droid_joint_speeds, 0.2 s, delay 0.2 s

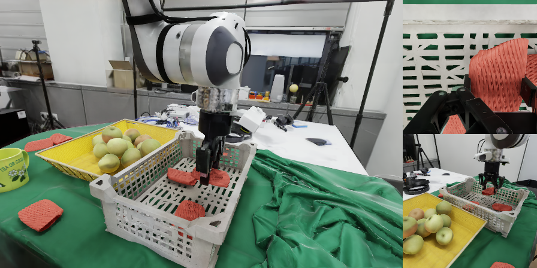R joints -46 25 27 -131 -21 149 -95, 492 -152 96, -3 1 -100, -100 -4 3, 61. Camera 93 -297 357, 86 38 -34, 42 -91 5

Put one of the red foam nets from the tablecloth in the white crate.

[0.07, 0.16, -0.10, 0.05, -0.08, 0.11, 0.04, 0.76]
